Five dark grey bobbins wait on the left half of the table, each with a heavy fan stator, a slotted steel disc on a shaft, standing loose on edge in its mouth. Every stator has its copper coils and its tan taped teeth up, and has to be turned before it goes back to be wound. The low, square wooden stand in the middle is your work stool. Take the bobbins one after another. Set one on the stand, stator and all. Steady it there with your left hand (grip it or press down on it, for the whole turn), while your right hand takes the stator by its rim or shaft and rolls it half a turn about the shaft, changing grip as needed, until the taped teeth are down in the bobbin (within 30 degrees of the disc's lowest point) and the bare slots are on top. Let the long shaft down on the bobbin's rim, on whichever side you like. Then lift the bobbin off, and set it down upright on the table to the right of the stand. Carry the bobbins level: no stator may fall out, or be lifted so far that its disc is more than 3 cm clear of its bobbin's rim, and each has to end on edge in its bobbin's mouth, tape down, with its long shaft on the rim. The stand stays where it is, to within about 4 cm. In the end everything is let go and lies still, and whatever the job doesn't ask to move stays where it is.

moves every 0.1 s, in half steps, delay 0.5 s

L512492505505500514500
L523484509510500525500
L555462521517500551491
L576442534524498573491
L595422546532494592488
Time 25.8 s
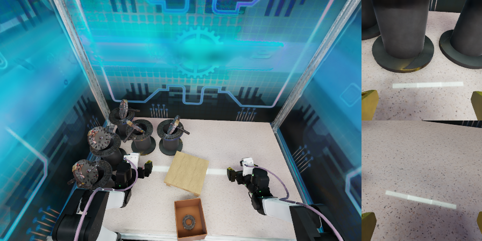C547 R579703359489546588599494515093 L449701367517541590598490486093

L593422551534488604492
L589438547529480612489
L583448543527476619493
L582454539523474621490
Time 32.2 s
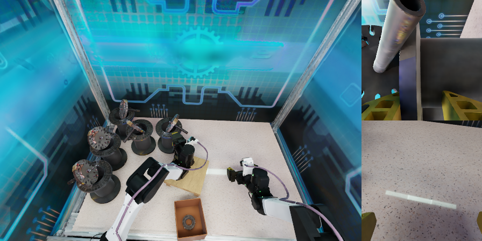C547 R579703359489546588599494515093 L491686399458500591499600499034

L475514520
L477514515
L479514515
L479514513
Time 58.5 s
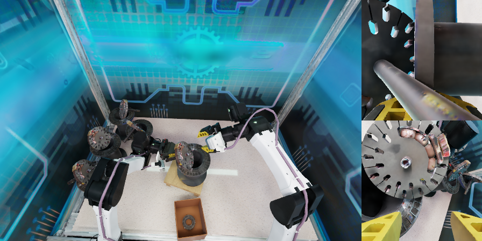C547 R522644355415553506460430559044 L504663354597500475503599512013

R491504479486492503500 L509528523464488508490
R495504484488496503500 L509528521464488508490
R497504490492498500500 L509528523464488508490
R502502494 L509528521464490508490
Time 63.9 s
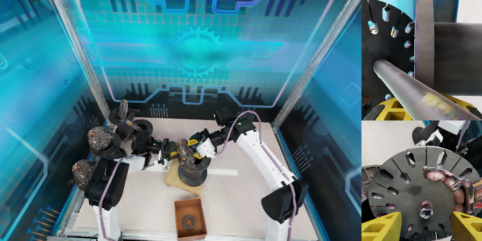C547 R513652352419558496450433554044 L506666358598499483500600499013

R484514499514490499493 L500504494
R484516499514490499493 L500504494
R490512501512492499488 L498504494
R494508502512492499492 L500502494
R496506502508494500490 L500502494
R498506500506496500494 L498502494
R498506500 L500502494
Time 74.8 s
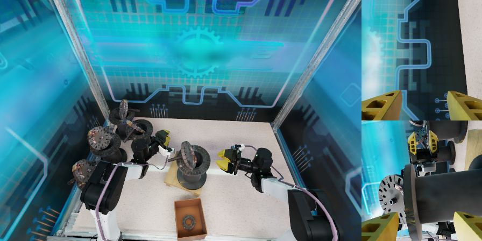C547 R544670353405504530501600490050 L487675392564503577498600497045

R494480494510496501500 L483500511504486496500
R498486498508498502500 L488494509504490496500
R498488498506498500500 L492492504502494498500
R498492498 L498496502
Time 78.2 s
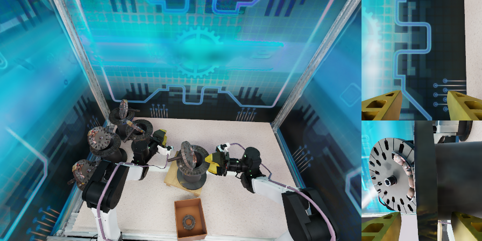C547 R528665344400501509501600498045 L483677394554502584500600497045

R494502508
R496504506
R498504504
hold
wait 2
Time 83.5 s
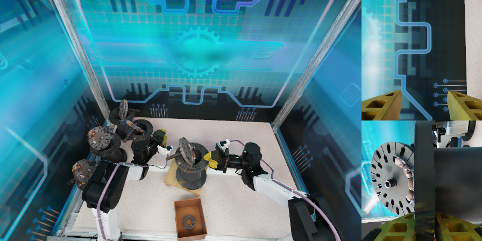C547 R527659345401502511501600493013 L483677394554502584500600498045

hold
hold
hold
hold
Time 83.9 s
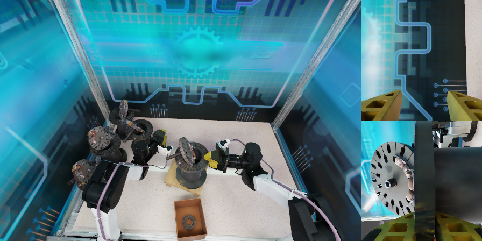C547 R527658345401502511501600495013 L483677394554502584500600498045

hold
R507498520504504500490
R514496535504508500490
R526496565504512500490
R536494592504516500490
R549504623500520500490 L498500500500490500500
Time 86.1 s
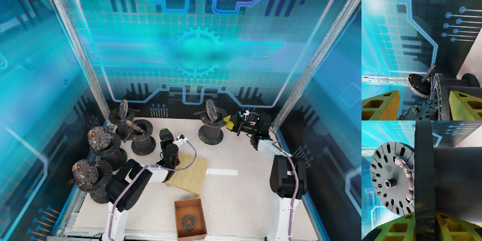C547 R561662406409499540500600500013 L478674395463497593503600505050

R542540528492504500490 L475560491485478509500
R531538520494502500490 L484556495485486509500
R525536517 L486554499486490507500
R517540511 L488552501488492507500
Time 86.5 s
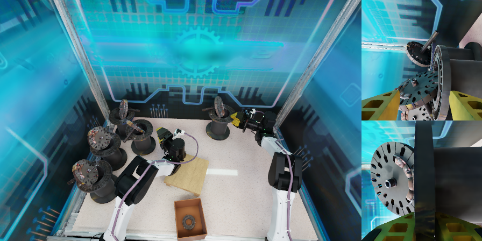C547 R574668417412500547499600499013 L471675395434498575503600506050

R510546505 L488550501490492507500
R508548502 L490544501490494507500
R506550502 L490530501494496504500
R506550500 L492510498
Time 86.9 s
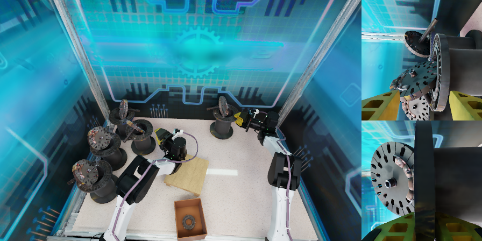C547 R580672421413500550499600498013 L469676394428499570502600504050

R506550498 L496500498
R506548498
R506546496
R506544496
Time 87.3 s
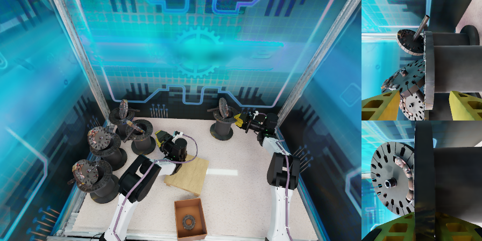C547 R581676422413501550499600496013 L469681394427500568499600500050

R506544496
R506540496
R506538494
R506536494
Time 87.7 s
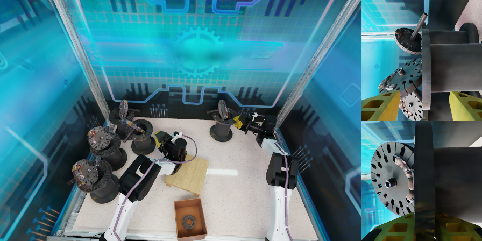C547 R581679423413501550498600495013 L468682394426500567499600499050

R506534494
R506534494 L500504498
R506532494
R504530496
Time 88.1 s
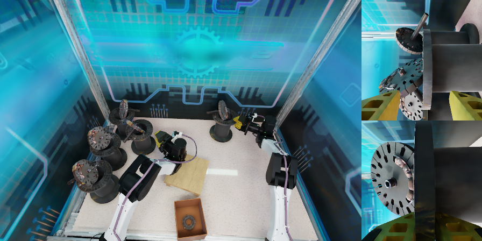C547 R581681423413501550499600496013 L468682394426500567500600500050

R504528500
R504524502492502500490
R502522504490504503490
R502522506490504503490
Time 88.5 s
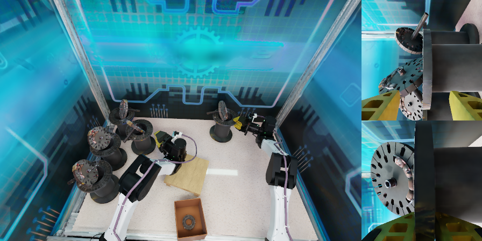C547 R581681422413500549499600497013 L468682393426500567500600500050

R502520506490504503490
R502520506488504503490
R502520504490504503490
R502520504490504503490
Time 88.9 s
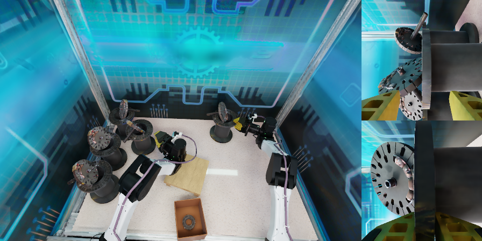C547 R581682421412500547500600500013 L468682393426500567499600500050

R502518504490504503490
R502518504490504503490
R502518504490504503490
R502518504490504503490
R502518504490504503490
R502516504490504503490
R500516504490504503490
R500516504490502503490
R500516504490502503490
R500516504492502502490
R500516504492502502490
R500514504492502502490
R502514504492502502490
R502514504492502502490
R500514504492502502490
R500514504492502502490
R500514502492502502490
R500514502492502502490
R500514502492502502490
R500512502494502502490
R502512502494502500490
R502512502494502500490
R500512502494502500490
R500510502
R500510502
R500510502494502500530
R500510502494502500530
R500508498496500500523
R491486486510488497500
R491486486510488497500
R491486486510488497500
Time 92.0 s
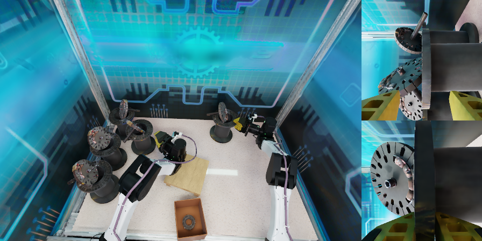C547 R582682421412500548500600500016 L468682393426500567499600500050

R505486480510492497500 L488502505500496500500
R518488473510496497500 L477506509500494500500
R538488464510500497500 L457508515500490500500
R554486457508502498500 L439512522500486500500
R560486458508504498500 L435512524500484500485
R558486463510504497500 L441510524500486500485
R542486471510500497500 L461502518502490500485
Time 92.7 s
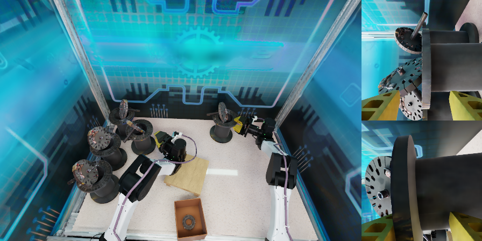C547 R583686423415502553498600493042 L468682393426500567499600500050

R525482480512498497500 L477494515502494498492
R505460488518494495500 L489492515504496498493
R491458488518490495500 L493490512
R489458489518490495500 L495490512506498498500
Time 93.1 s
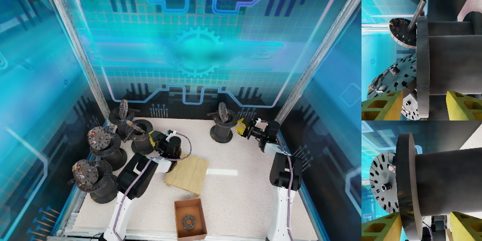C547 R588686419417503556498600492043 L459684396421500562499600499040

R489458489518490495500 L495492510506498498500
R491460490518492495500 L497492510506498498500
R494462492518494495500 L497492510506498496500
R496464494516496495500 L497492510506498496500
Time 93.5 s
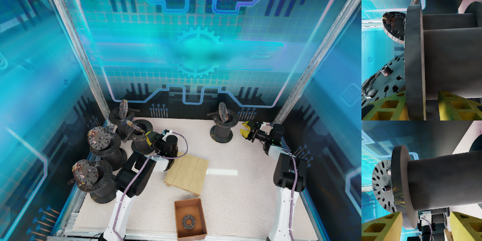C547 R594689417420504559497599489043 L455684396419500559498600497027

R498470498510498497500 L496494508
R498476498506500498500 L498498506
R500482500 L498500504
R500492502
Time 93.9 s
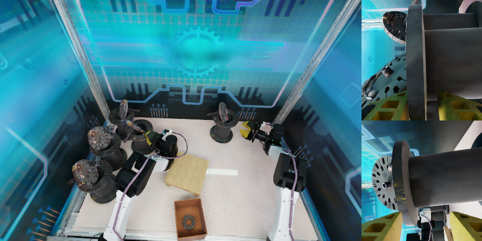C547 R593688416418503557497600491043 L454684397419500559498600497026

hold
R500510502
R500510502
R500510502
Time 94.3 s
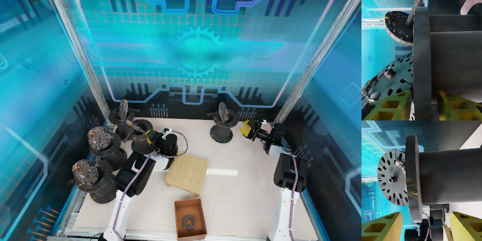C547 R593685416417501556499600497043 L454683398419500558499600499026

R500510502
R500510502
R500508502
R500508502
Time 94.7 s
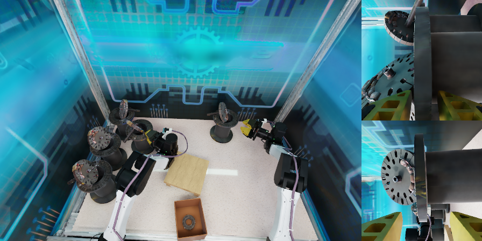C547 R593683416417501556499600498043 L454683398418500558499600499026

R500508502
R500508502 L498498500500500500494
R500508502 L498496500500500500494
R500508500 L498494500500500500476
R500508500 L498494500502500500479
R500506500 L498498498500500500488
R500506500 L498496498498500502488
R500506500 L498498498498500502488
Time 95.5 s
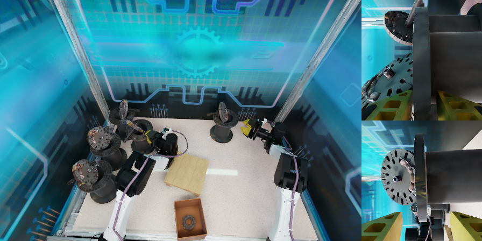C547 R593683416417501556500600498043 L454683398418500558499600499022

R500504500
R500504500
R500504500 L498496498
R500504500 L500494498
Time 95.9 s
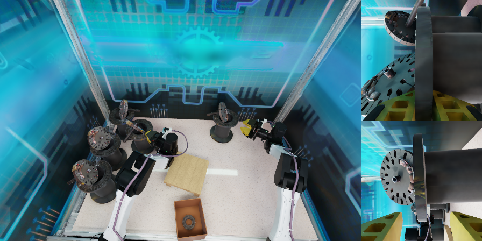C547 R593683416417501556499600497043 L454683398419500558500600501013

L500488498
R500504500 L500484498
L500474496
R500504500 L500464496
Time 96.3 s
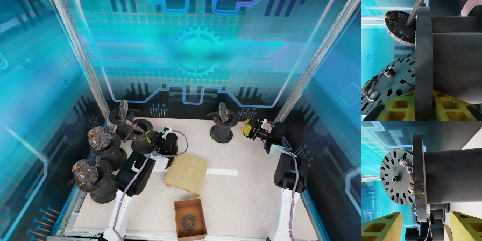C547 R593683416417501556499600497043 L454683398419500558500600501013

R500504500 L500454496
R500504500 L500444496
L500442496
L500438496
L500438496
L502440494
L502440494
L502440494
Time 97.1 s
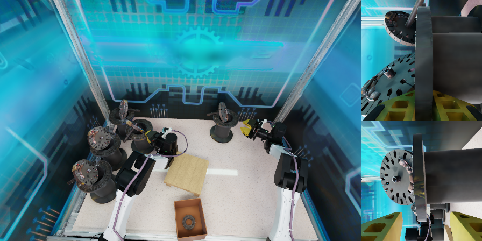C547 R593683416417501556499600497043 L454683398419500558500600500013

L502442494
L502442494
L502444494
L501446490
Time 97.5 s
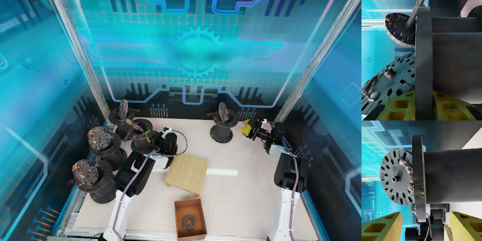C547 R593683416417501556499600497043 L454683399419500559499600499013

L501450490508494498490
L501454490512494495490
L504458492515494491490
L504462492519494489490
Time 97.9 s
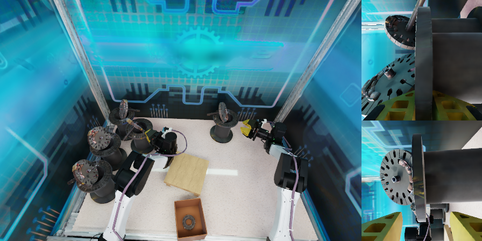C547 R593684416417501556499600497043 L454682399420501560498600497013

L502464494521496489490
L500466498523496487490
L502468500523498487490
L504470502523500487490
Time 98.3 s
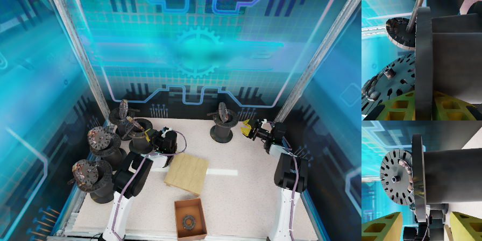C547 R593684416417501556499600497043 L454681399420501560494599490013

L504478502519502489490
L504488502514502493490
L504498504506504498490
L506506506
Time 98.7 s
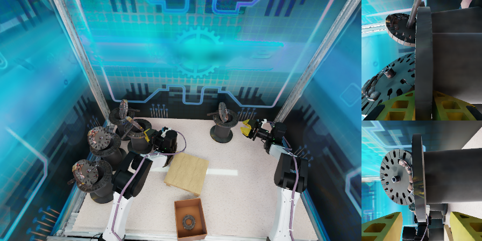C547 R593684416417501556499600497043 L453679398418501558493599489013

L506512508494506502490
L506514508490506505490
L506514508490506505490
L506514508490506505490
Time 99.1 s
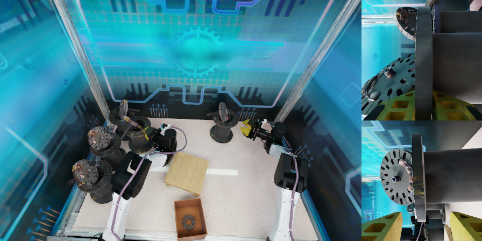C547 R593684416417501556499600497043 L452675398417500556499600500013

L506512508492506504490
L504510506494506502490
L502506504
L500506502
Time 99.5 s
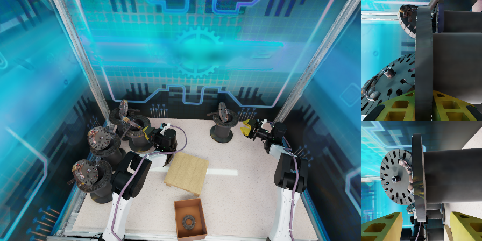C547 R593684416417501556499600497043 L452674397417499556500600502013

hold
L498500496
L496498494504496498490
L496498494504496498490
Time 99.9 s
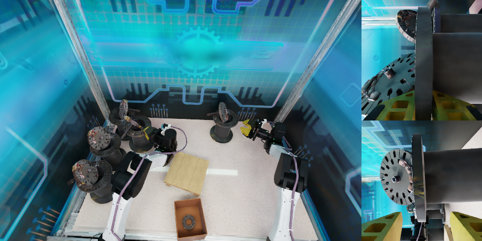C547 R593684416417501556499600497043 L453675398419500558499600498013

L496498494
L496498494
L496498494
L496498494
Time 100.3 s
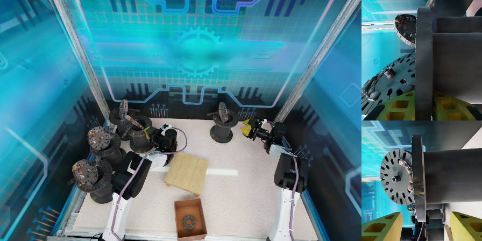C547 R593684416417501556499600497043 L454676399420500560498600497013

L496498496
L498498496
hold
hold
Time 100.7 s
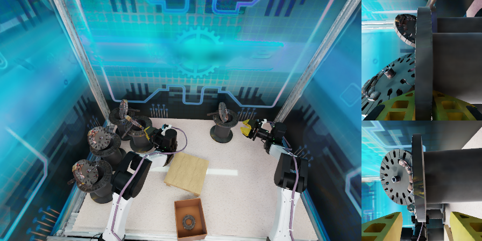C547 R593684416417501556499600497043 L454676399420500560499600498013

hold
hold
hold
L508488494500504500490
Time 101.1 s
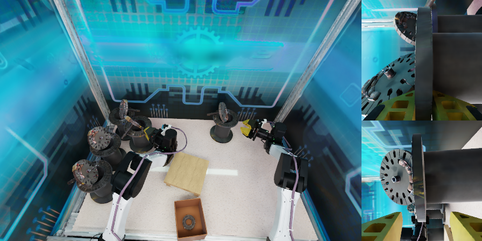C547 R593684416417501556499600497043 L453676398419500558499600498013

L517478485500506500490
L538464464500516500490
L555456445500522500490
R498500494510498493500 L576450423498532502490
R495498486519498485500 L591450414498540502490
R482490461538496470500 L597454410496546504490
R470474440554494457500 L597458412494550506490
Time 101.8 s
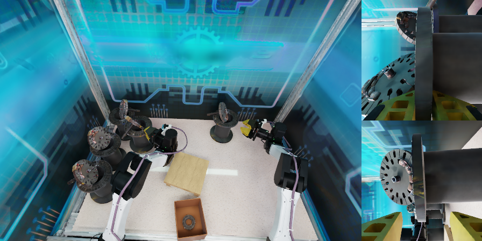C547 R593684416417501556499600497043 L454675397419500559499600498013

R451438419575490445500 L597466416492552506490
R439392413594486436500 L599472418493556510490
R425370412606482432500 L605488420491558513490
R417376413608478429500 L612506421489562517490
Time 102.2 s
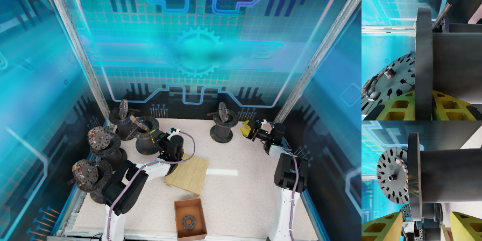C547 R593687415417502556502600500043 L466665384429500570501600502013

R411394413604476432500 L616524427487562521490
R409410413598476434500 L618538431489562523490
R407418413594474436500 L611550441489556523490
R405420413595472438500 L603556446491552523490
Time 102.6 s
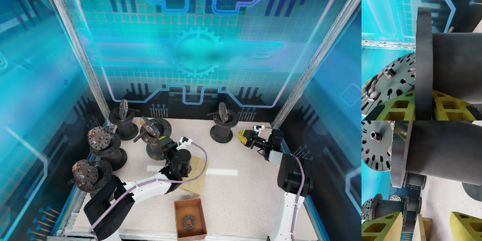C547 R586689402416507553523594524043 L481653367447499585506600505013

R405418413593468440500 L590552457493544518490
R403420414591464443500 L578550463495538516490
R405424413589460445500 L561544476497530514490
R405422415587458447500 L549546485497524512490
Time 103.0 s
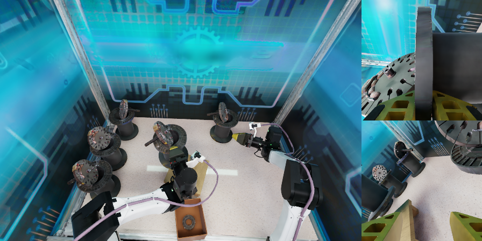C547 R571676389412511546543561567043 L495651352470499595507600504013

R409414419589456449500 L536548496499518510490
R411408417589452451500 L528550502498514508490
R417410417587448453500 L526552504498512508490
R421416417585446455500 L528556504498510508490
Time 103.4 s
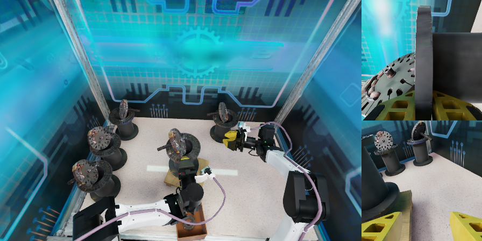C547 R555667378409518537539513591043 L506655343489500599503600501013

R433428418578446459500 L528558506498510508490
R441440419570448462500 L530562506499510510490
R456458430558454468500 L528564506499510512490
R466476442546460473500 L528564506497510512490
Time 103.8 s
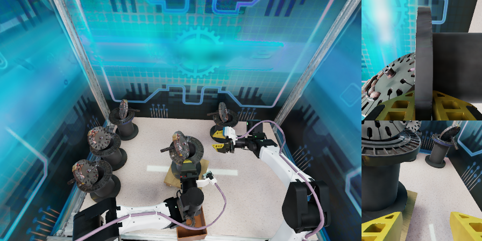C547 R538660369408529524514467593043 L508657342493500600502600500013

R480496459531468478500 L528562504497510512490
R488504471521476485500 L528560504497510512490
R497500476512484491500 L526560504499510512490
R501492478506490496500 L526564504499510512490
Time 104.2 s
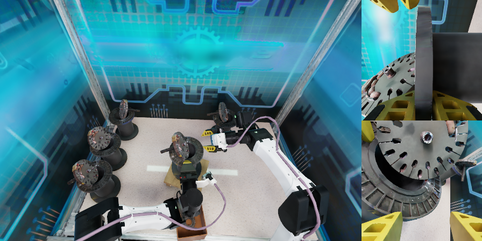C547 R525649360409540514481432570043 L508658342493499600504600501013

R501484480500494500500 L526560504497510512490
R499482482 L526554504497510512490
R499480482 L526548504497510512490
R499480482 L526546504497510512490
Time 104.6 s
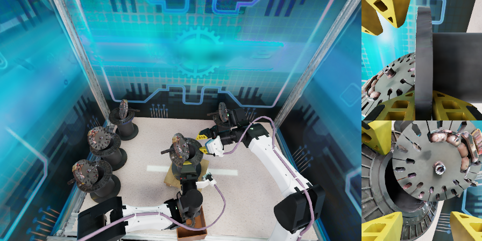C547 R521649357412548509463423552043 L508660342493499600504600501013

R499480484 L526546504497510512490
R497482488 L526546504497510512490
R497486490 L522544505497510510490
R498490492 L518536503499510510490
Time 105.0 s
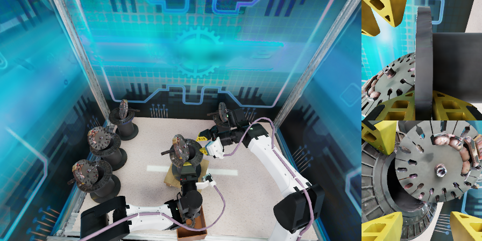C547 R521650356413549508460422549043 L508662342493499600504600501013

R498492494 L512520501498508506490
R500492496 L506516502498504504490
R500492496 L504516502
R500494498 L504516502
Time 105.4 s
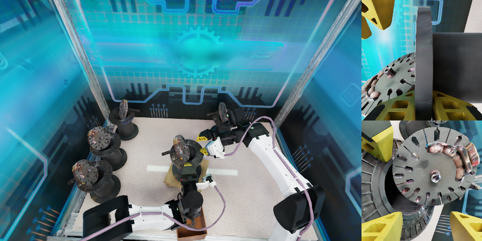C547 R521649355413550507460423550043 L509664342494500600502600500013

R500494498 L504516502498502506490
R500496498 L506514500498502504490
R502496500 L504514500498502504490
R502496500 L504514500498502504490
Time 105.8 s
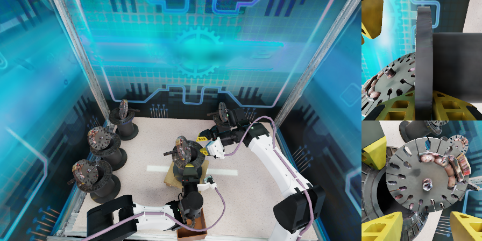C547 R521648354413549506460423550043 L511666342496499600501600501013

L504514500
L504514500
L502514500
L502512500
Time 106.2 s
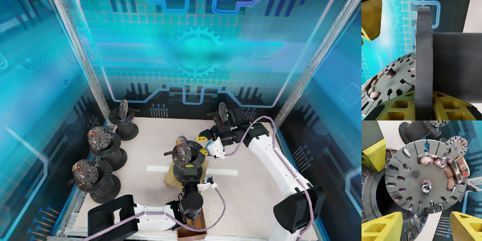C547 R521648354413548506460423550043 L511666342496499600501600501013

L502512500
L502512500
L502512500
L502512500
L502512500
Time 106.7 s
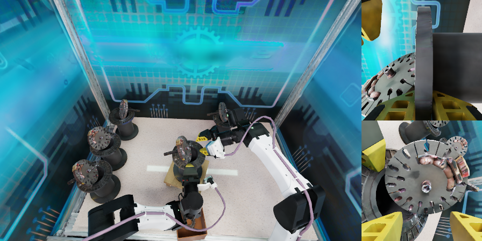C547 R521648354413548506460423550043 L511666342496499600501600501013

L502512500
L502512500
L502512500
R492502500502498500500 L502512500
R484506501504496500500 L502510500
R470514502506492500500 L502512500
R456522503510490501500 L502512500
R452526507512490501500 L502512500
R455534515514492501500 L502510500
R465538518512496499500 L502512500
R471542520510498497500 L502510500
R479538521506500496500 L502510500
R485534521504500496500 L502510500
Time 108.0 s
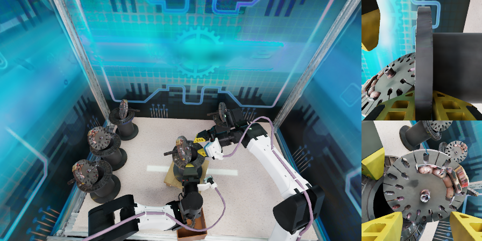C547 R517647352412548503459422547043 L511666342496499600501600501013

R491536523 L502512500
R491536523502502496500 L502510500
R491536523502502496500 L502510500
R491536523502502496500 L502510500
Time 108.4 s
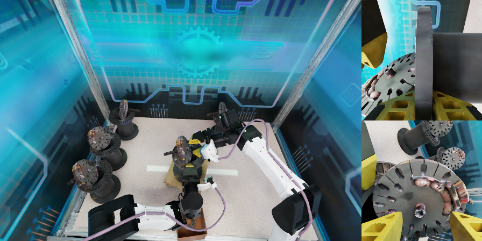C547 R513648352411546502459419541043 L511666342496499600501600501013

R493536520500502494500 L502510500
R495536514500502494500 L502510500
R496528508 L502510500
R498512502 L502510500
L502510500
